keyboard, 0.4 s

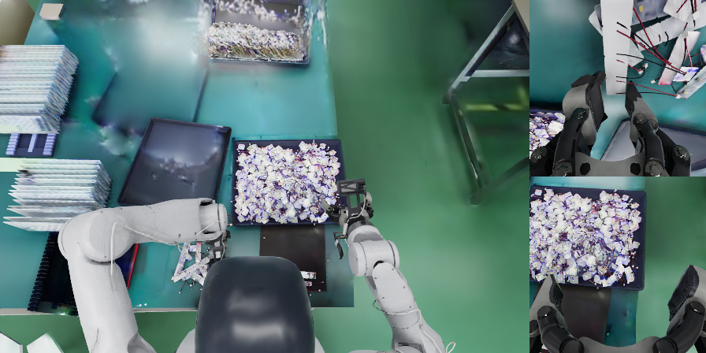R 232 998 376, -10 56 82, 99 2 11, 121. L -153 1192 300, 0 100 0, -99 0 -15, 20. Camera 1220, 0 91 41, 100 0 0

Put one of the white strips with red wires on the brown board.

L> d1 r24 s1 x7
